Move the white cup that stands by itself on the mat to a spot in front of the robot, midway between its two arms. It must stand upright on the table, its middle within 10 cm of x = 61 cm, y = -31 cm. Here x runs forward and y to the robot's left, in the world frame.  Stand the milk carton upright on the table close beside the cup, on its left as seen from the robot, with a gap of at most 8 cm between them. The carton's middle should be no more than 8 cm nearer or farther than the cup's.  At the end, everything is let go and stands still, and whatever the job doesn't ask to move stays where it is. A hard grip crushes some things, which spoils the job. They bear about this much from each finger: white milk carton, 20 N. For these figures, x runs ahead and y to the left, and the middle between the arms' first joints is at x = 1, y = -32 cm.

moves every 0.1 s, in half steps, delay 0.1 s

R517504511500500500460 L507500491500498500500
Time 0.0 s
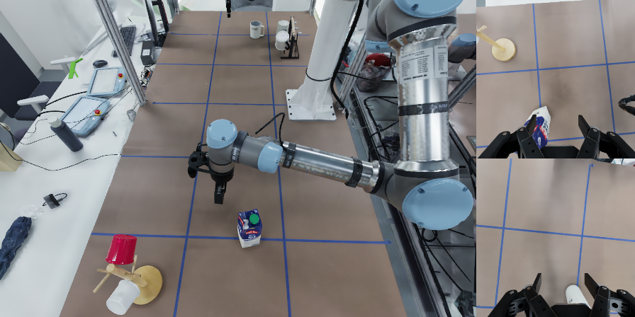C554 R489702698500600504494496600088 L490693353494600501513500599087

R534506523500500500460 L515502485500494500500
R570512546498500500460 L528504470500488498500
R598518564 L539504459500482498500
R627524584496500500464 L553504443500470496500
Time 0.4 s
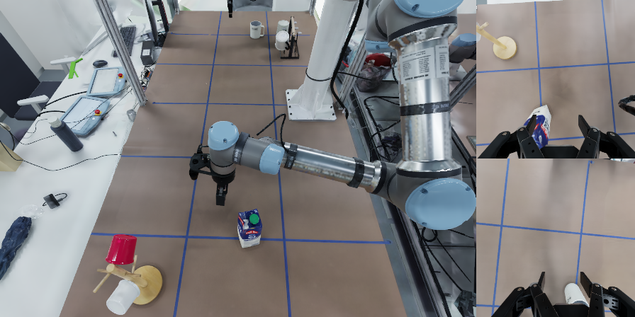C554 R495703702500600504494496600060 L493694350495600500510500600087

R646530596496500500478 L565506432502460496500
R659538603496500500491 L574508424501452494500
R665544607496500500490 L579508417501446494500
R659550603 L578508419501450494500
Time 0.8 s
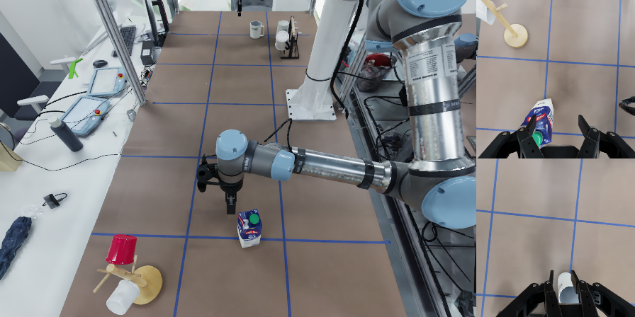C554 R512707714500600503494497600038 L501694342497600500493500600087

R651554598496500500500 L572508426501456494500
R629560584 L561506437500466496500
R610564573 L552506448500474496500
R583566553 L535504463500484498500
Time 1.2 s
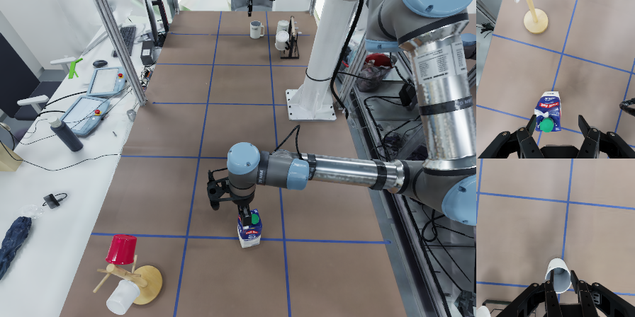C554 R528713724500600502494498600038 L508695334499600500477500597087

R561566539498500500500 L522502476500490498500
R538550525 L513502487
R523534514 L505500494
R513520509 L504500498
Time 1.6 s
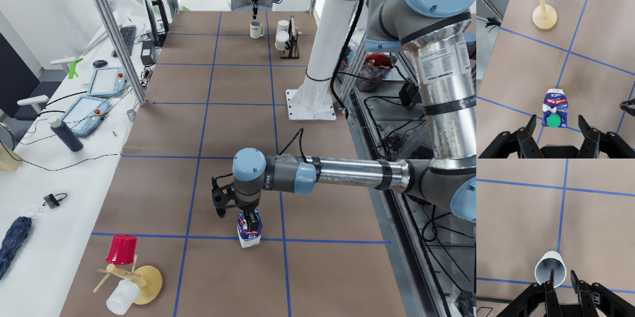C554 R536721729500600501494499600038 L511696330500600500472500596087

R506510503
R504506502
hold
hold
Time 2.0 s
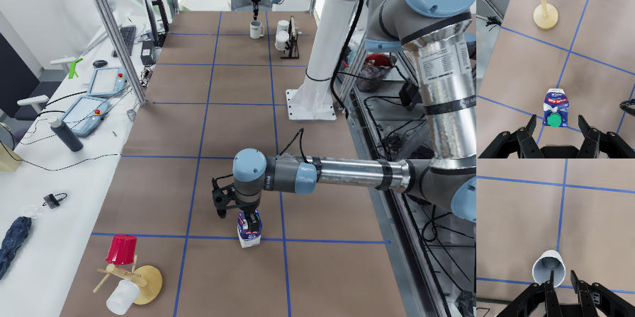C554 R537722730500600500494500600038 L512696330500600500471500596087

hold
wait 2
R500514504 L504514500500506500500
R503528508 L508528499500512500500
R505550510 L508550499500512500500
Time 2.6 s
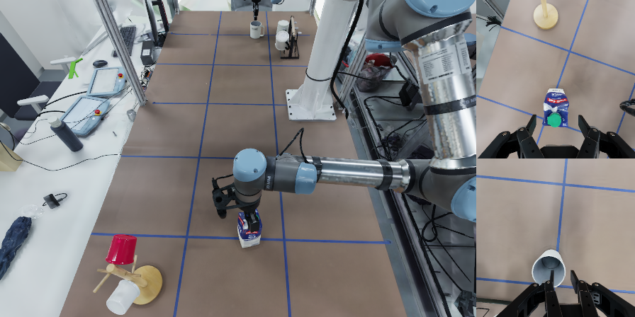C554 R537723730500600501494499600038 L512696330500600500472500596087

R503568510 L510570497500508500500
R500572506 L506572498
R500572502 L506572498
R498554500 L504552498
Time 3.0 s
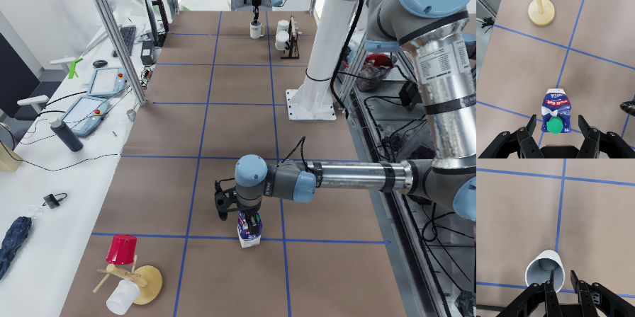C554 R538730731500600501494499600038 L513703330500600500476500597087

R498534498 L502536498
R498520498 L502520498
R498508498 L502512498
R498504498 L502506498
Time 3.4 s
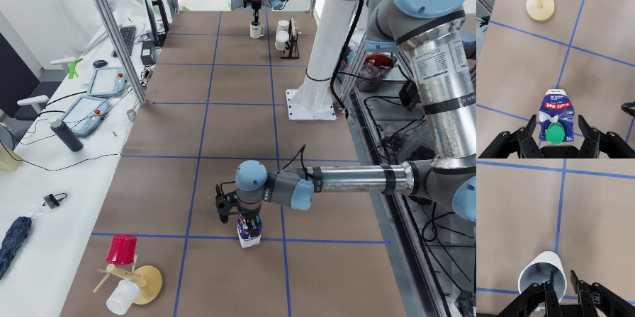C554 R538735731500600501494499600038 L513708330500600500476500597087

L502504498
hold
hold
hold
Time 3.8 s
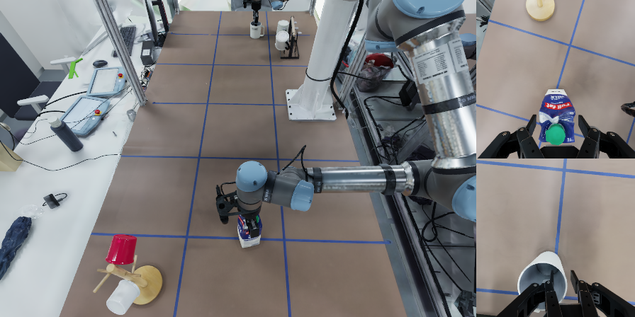C554 R538735731500600501494499600038 L513708330500600500476500597087

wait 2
R500500500500500500462 L498498500500500500477
R500498500500500500462 L498498500500500500477
R500498500500500500462 L498498500500500500477
hold
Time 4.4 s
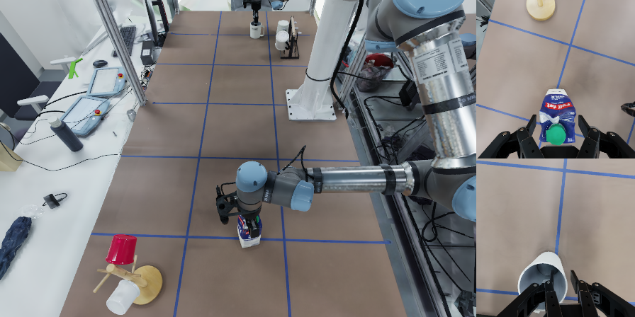C554 R538735731500600501494499600025 L513708330500600500475500597076

R500498500498500500476 L498498500500502500488
R500498500498500500490
R500484500500500500495 L500484500
R500470500500500500495 L500470502
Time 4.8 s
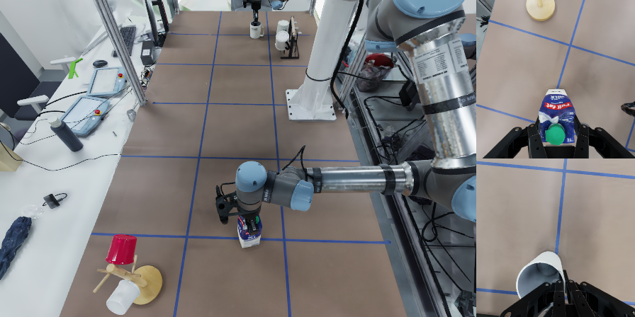C554 R538735731500600500494500600005 L513708330500600500476500597064

R500452500500500500495 L500450502
R502438502 L500438502
R502450502 L500448502
R502464502 L500464500
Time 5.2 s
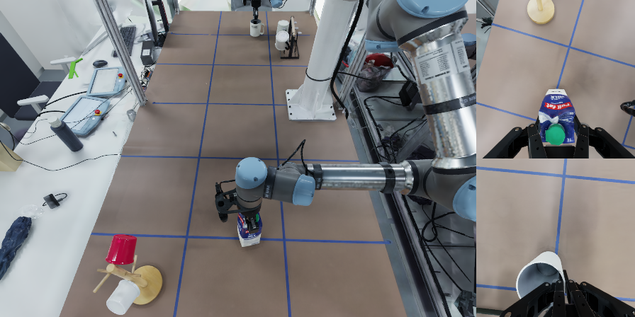C554 R538729731500600500494500600005 L513702330500600500476500597064

R502480500 L502478500
R502490500 L502490500
R502496500 L502496502
L500498502
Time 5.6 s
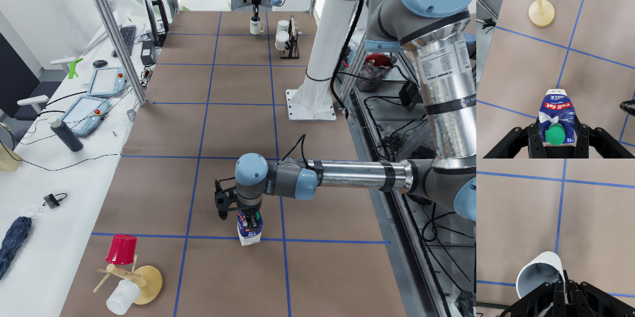C554 R538727731500600500494500600005 L513699330500600500476500597064

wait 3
R490502479 L494500519
R482500455 L487500539
R462500411 L474500578
R445498372 L463500613
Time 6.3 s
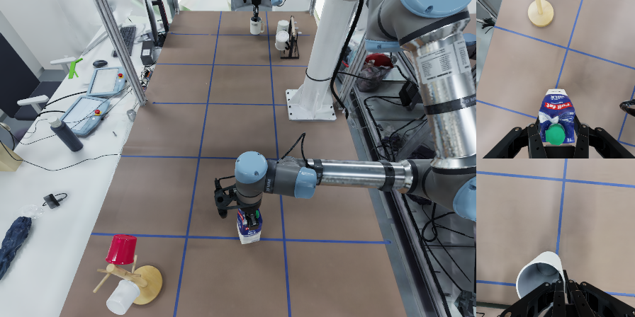C554 R537727729500600500494500600005 L512699332500600500476500597064

R430498337 L452500646
R420498312 L446498671
R415498298 L441498686
R412498289 L440498694
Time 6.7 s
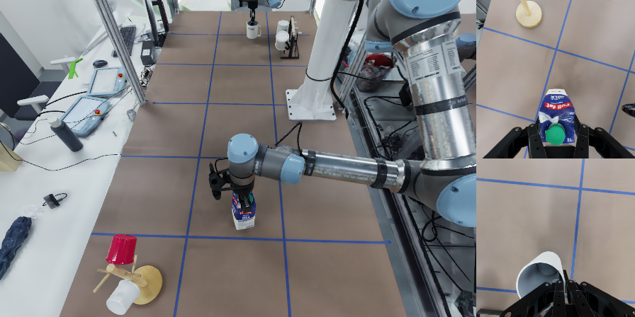C554 R528726709500600500494500600005 L506699351500600500476500597064

R412498285 L438498698
R412498285 L436498700
R412498283 L437498702
R412496283 L437498702
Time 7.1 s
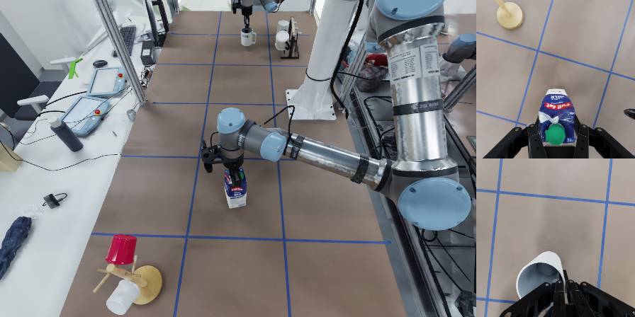C554 R519726687500600500494500600005 L499699371500600500476500597064

R414496282 L439498702
R414496282 L439498702
R414496282 L439498702
R412496283 L439498702
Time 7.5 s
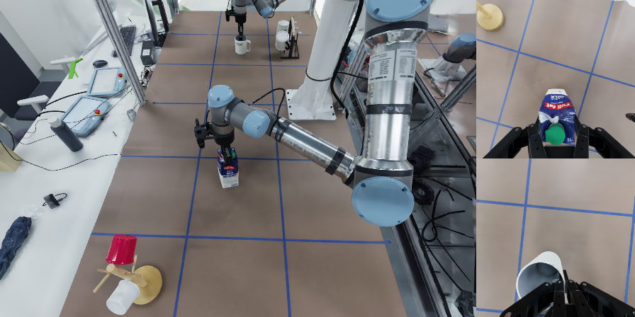C554 R507726658500600500494500600005 L491698399500600500476500597064

R412496283 L437500702
R412498285 L437500702
R412498285 L437500702
R412496285 L437500702
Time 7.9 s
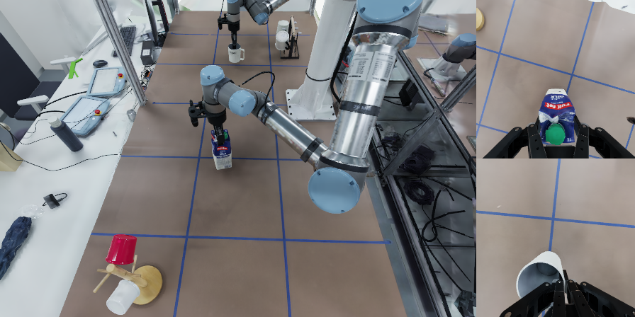C554 R497726635500600500494500600005 L484698420500600500476500597064

R412496285 L439498702
R412496283 L439498702
R414496282 L439498702
R414496282 L437498702
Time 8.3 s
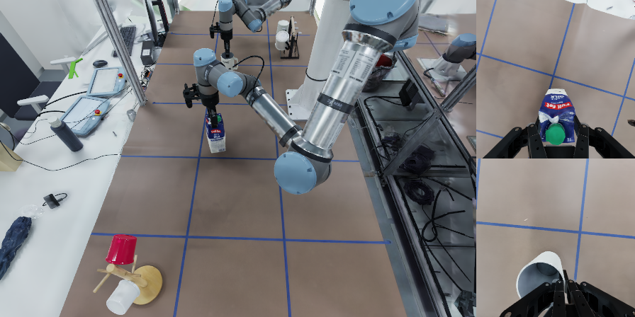C554 R485726606500600500494500600005 L475698447500600500476500597064

R414496282 L437498702
R412496283 L437498702
R412496283 L437500702
R412498283 L439502702
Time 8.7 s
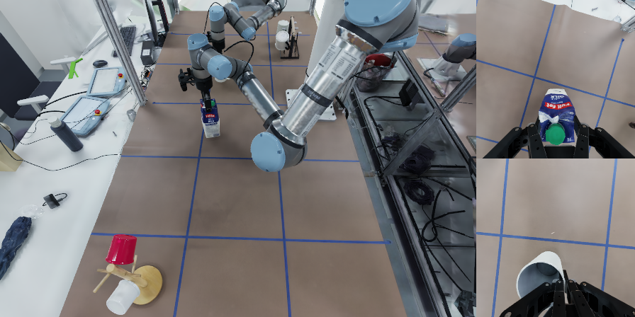C554 R476726584500600500494500600005 L468698468500600500476500597064

R414506288 L440512696
R416514292 L443520687
R431532327 L454538652
R446548360 L466552617
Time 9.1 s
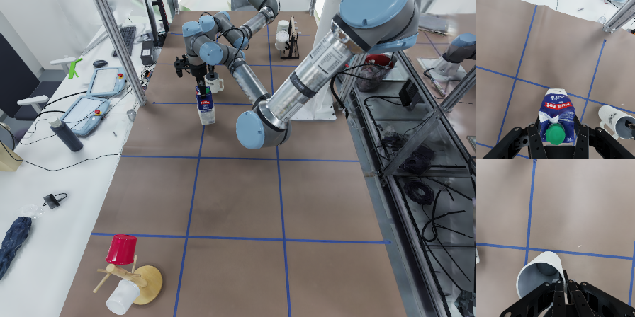C554 R464727556500600500494500600005 L460699494500600500476500597064

R466552406 L478556576
R479554444 L488554545
R489540469 L494540525
R495526482 L497526514
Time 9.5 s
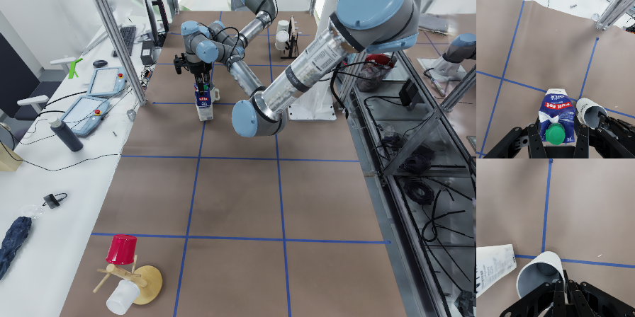C554 R460733546500600500494500600005 L457705502500600500476500597064

R499514490 L499516508
R499506492 L500508504
R501502494 L500506504
R501500494 L500504502
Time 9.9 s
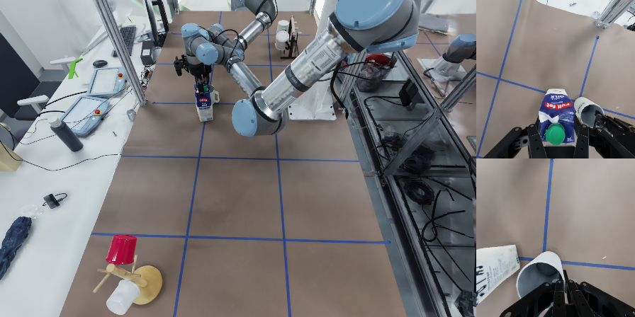C554 R460735545500600500494500600005 L457707503500600500476500597064

R502500496
R502500496
hold
hold
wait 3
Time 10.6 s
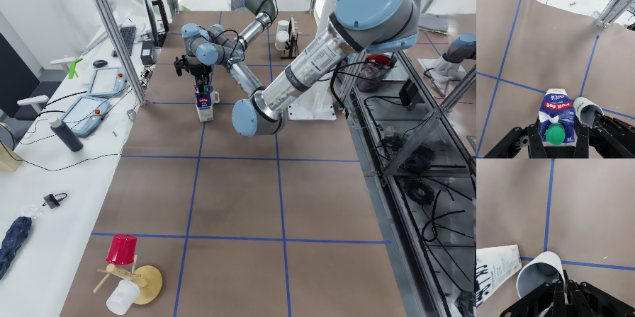C554 R460735544500600500494500600005 L457708503500600500476500597064

hold
R500500502500500500534 L500498500500500500523
R500500502500500500534 L500498500500500500523
R500498502500500500533 L500498500500500500523
R500498502500500500534 L500498500500500500523
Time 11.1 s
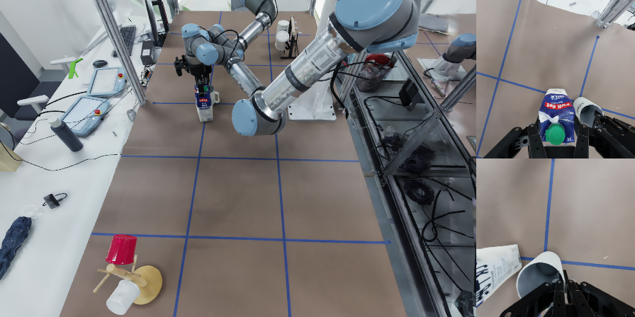C554 R460735544500600500494500600017 L457708503500600500476500597075

R498476502500500500521 L500474500500500500512
R498452502500500500507 L500452500
R498420504 L500420500
R497394506 L498394498
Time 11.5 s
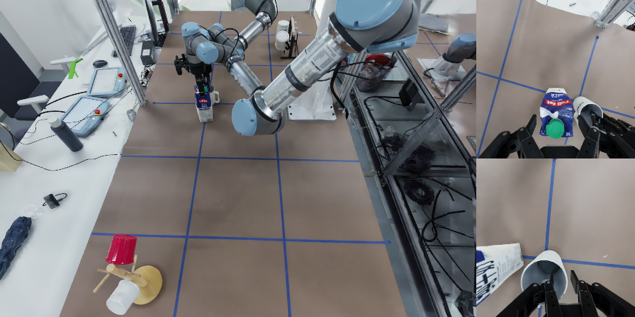C554 R460732544500600500494500600038 L457704503500600500476500597087

R501386518 L503386486
R504384528 L506384475
R512396543 L510396457
R517408557 L513408445
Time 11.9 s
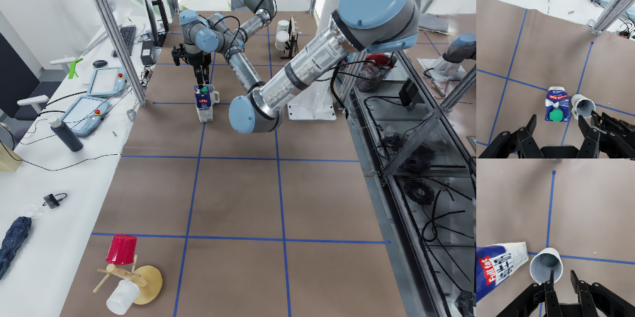C554 R461718545500600500494500600038 L458691502500600500476500597087

R514434549 L512434453
R509456537 L509460461
R504474524 L504478476
R499486514 L501490486
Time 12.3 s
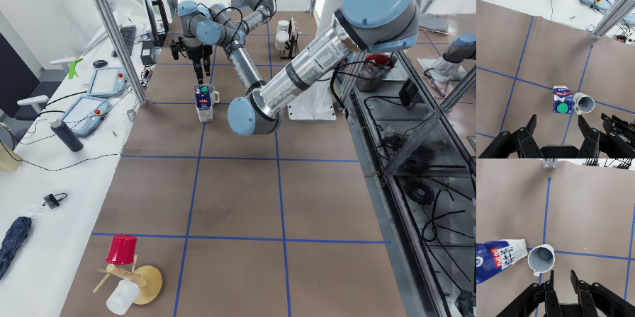C554 R463711550500600500494500600038 L459683497500600500476500597087

R497494506 L499496492
R496500502 L500500494
R498504498 L500500496
R498506496
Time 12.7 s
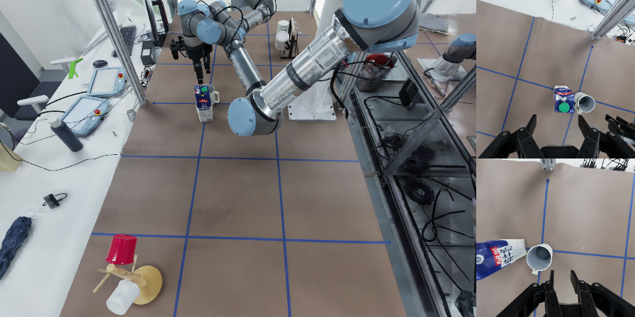C554 R463709552500600500494500600038 L459682496500600500476500597087

R500506496
R500506496
R500502496
R502500496
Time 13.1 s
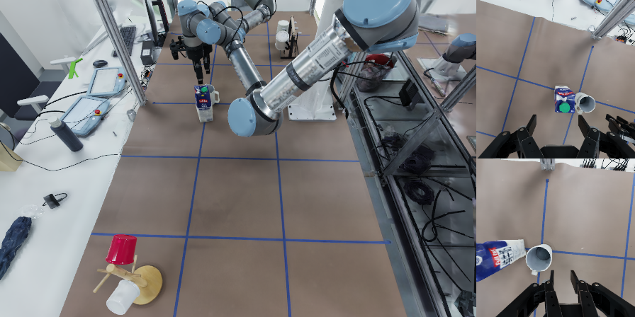C554 R462710552500600500494500600038 L459682496500600500476500597087

R501500494
R504498496
hold
hold
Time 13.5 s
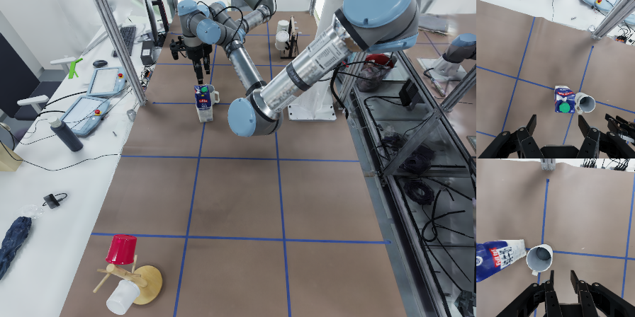C554 R462710552500600500494500600038 L459682496500600500476500597087

hold
hold
hold
hold
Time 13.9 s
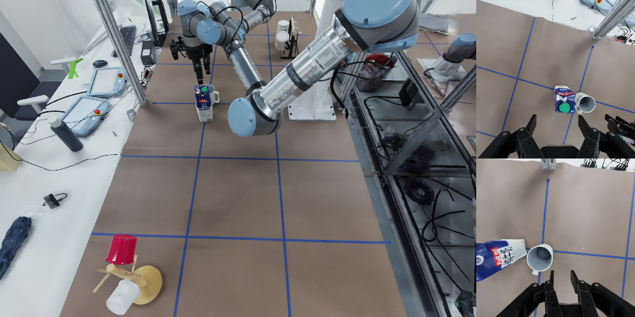C554 R463710551500600500494500600038 L459682496500600500476500597087

hold
hold
hold
hold
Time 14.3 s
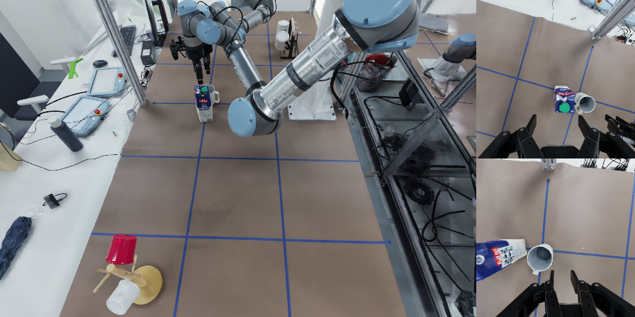C554 R463710551500600500494500600038 L459682496500600500476500597087

hold
hold
hold
hold
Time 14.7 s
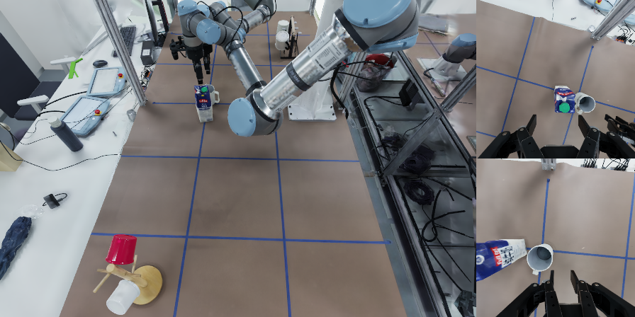C554 R463710551500600500494500600038 L459682496500600500476500597087

done
